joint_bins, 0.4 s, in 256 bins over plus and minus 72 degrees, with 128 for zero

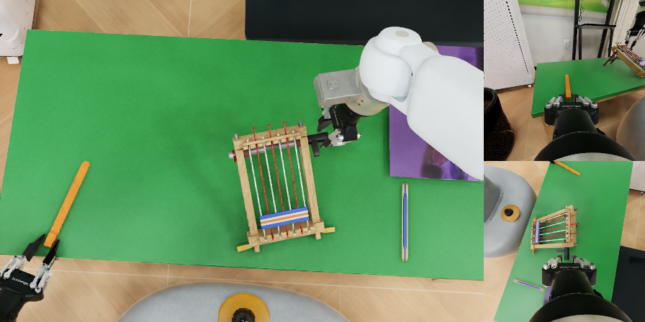R joints 31 62 -98 73 40 -11 -54, 524 -121 370, -9 21 -97, 96 29 -3, 29. L joints 118 -33 -24 -95 -45 -30 1, 300 383 268, 87 -24 -43, -27 -96 0, 30. Camera 172 -2 1461, 26 2 -97, 9 -100 0

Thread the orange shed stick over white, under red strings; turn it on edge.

131 126 128 131 128 128 126 76 128 128 128 128 128 128 128 74
